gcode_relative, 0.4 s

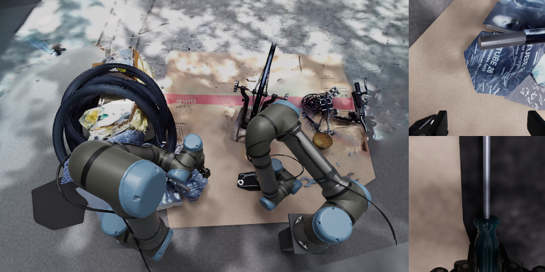R 315 -315 33, 1 -12 -99, 100 6 0, 24. L 283 112 321, 0 0 -100, 64 77 0, 87. Camera -152 46 1423, 50 3 -86, 3 -100 -2

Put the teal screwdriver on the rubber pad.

T1 G91 G1 X0.3 Y0.2 Z-4.9 A-0.2 B0.2 C-0.6 S39.2
T2 G91 G1 X0.0 Y0.0 Z0.0 A0.0 B0.0 C0.0 S87.4
